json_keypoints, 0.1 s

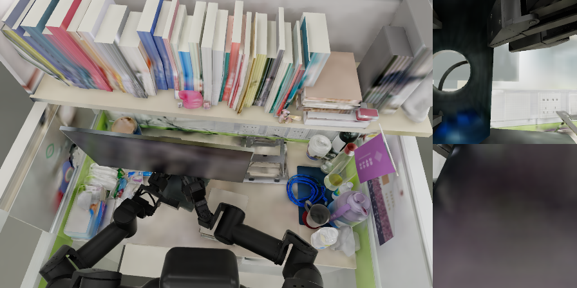R 484 107 214, 88 46 -8, 46 -89 0, 21. L 530 179 178, 92 -39 7, 6 -4 -100, 89. Camera 26 -26 1264, 49 2 -87, 8 -100 2
{"right": {"points": [377.6, 51.8, 224.2, 474.2, 125.2, 214.2, 493.2, 88.7, 214.4]}, "left": {"points": [419.5, 226.0, 169.7, 532.7, 176.8, 123.2, 526.6, 180.9, 232.1]}}

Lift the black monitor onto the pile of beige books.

{"right": {"points": [370.0, 56.2, 241.4, 466.1, 130.6, 233.1, 485.6, 93.7, 233.2]}, "left": {"points": [412.5, 229.1, 187.2, 526.4, 180.0, 139.6, 518.6, 184.3, 253.5]}}
